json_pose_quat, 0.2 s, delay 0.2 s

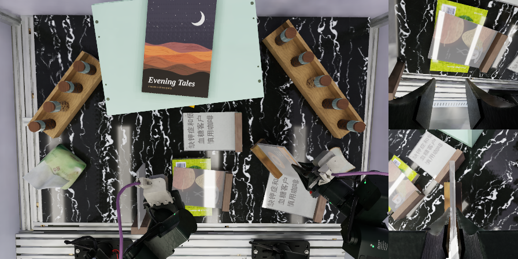R 350 -270 240, 52 60 -61, 65 -74 -17, 7. L 221 51 197, 32 -12 -94, 24 -95 20, 43. Camera 516 4 1006, -10 -1 -100, 1 -100 1
{"right": {"position": [0.350, -0.270, 0.240], "rotation": [0.227, -0.852, -0.278, -0.381], "gripper": 0.007}, "left": {"position": [0.221, 0.051, 0.197], "rotation": [0.083, 0.976, 0.133, 0.151], "gripper": 0.043}}

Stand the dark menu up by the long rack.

{"right": {"position": [0.377, -0.269, 0.219], "rotation": [0.165, -0.833, -0.348, -0.396], "gripper": 0.000}, "left": {"position": [0.207, 0.144, 0.179], "rotation": [0.015, 0.998, 0.015, -0.062], "gripper": 0.042}}
